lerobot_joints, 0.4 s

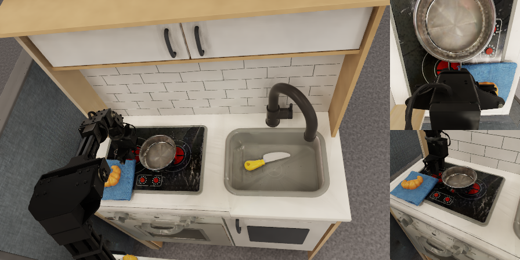R joints 20 21 10 0 62 106, 324 114 106, -3 0 -100, -100 -4 3, 19. Camera 1 -237 808, 48 23 -85, 13 -97 -19
{"j1.pos": 19.5, "j2.pos": 20.9, "j3.pos": 10.3, "j4.pos": 0.2, "j5.pos": 62.0, "j6.pos": 105.8, "grip.pos": 35}

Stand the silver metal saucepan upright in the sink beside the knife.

{"j1.pos": 19.5, "j2.pos": 18.8, "j3.pos": 9.9, "j4.pos": 0.1, "j5.pos": 62.7, "j6.pos": 105.8, "grip.pos": 8}
